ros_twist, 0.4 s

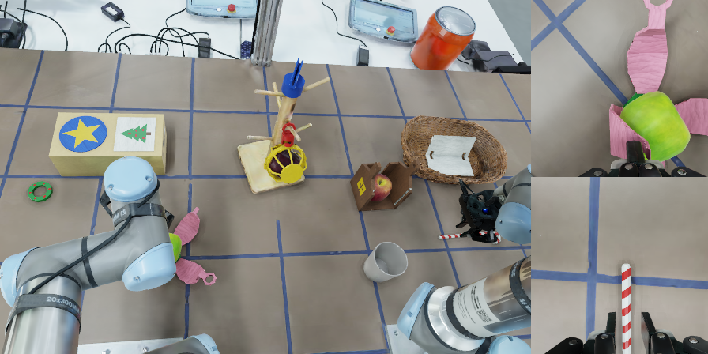R 353 -516 51, 0 0 -100, 100 7 0, 25. L 301 311 119, 0 -1 -100, 78 -63 0, 1. Camera 1 199 954, 49 -16 -86, -8 -99 14

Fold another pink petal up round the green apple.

right_twist: {linear: {x: 0.000, y: 0.000, z: 0.000}, angular: {x: 0.00, y: 0.00, z: 0.00}}
right_gripper: {position: 0.026}
left_twist: {linear: {x: -0.042, y: -0.036, z: -0.012}, angular: {x: 0.03, y: 0.01, z: 0.00}}
left_gripper: {position: 0.000}
